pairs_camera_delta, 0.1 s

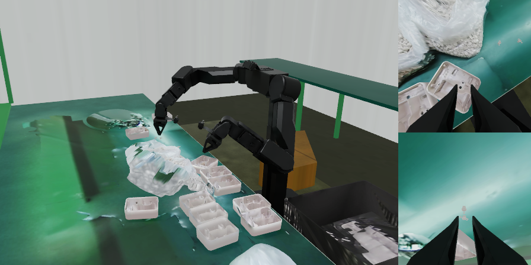R -228 0 2108, -9 93 36, -10 35 -93, 26. L 29 82 1736, -59 73 36, 12 -36 93, 25. Camera 765, 0 -94 -34

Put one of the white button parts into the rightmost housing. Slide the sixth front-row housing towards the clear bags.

R: position x=+0 y=+6 z=+0 rotation rx=-0.8 ry=-0.2 rz=+0.2 grip=+1 | L: position x=+3 y=+4 z=+0 rotation rx=-3.3 ry=+7.9 rz=-5.6 grip=+1
